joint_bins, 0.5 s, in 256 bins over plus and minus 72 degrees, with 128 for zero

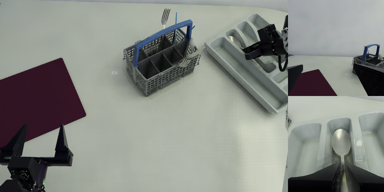R joints -14 159 144 -45 -32 -37, 623 -353 38, 50 41 -77, 54 -84 -9, 7. L joints 2 0 1 -1 1 -2, 242 290 214, 100 -2 -3, -2 -100 4, 88. Camera 13 50 833, 46 -2 -89, -1 -100 2

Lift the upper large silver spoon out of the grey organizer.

128 127 132 124 128 128 0 128 128 128 128 128 128 255
